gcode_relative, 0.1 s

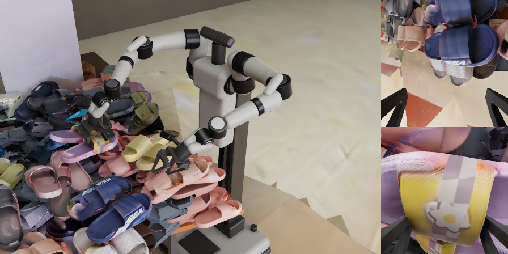R 591 -136 333, 2 -19 -98, 100 4 2, 73. L 555 266 391, 61 -38 -70, -78 -14 -61, 89. Base. Camera 1249 1218 1382, -54 -62 -56, -75 66 0

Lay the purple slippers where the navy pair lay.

T1 G91 G1 X1.2 Y1.6 Z-7.0 A0.1 B0.3 C-0.1 S32.6
T2 G91 G1 X0.0 Y0.0 Z0.0 A0.0 B0.0 C0.0 S90.0
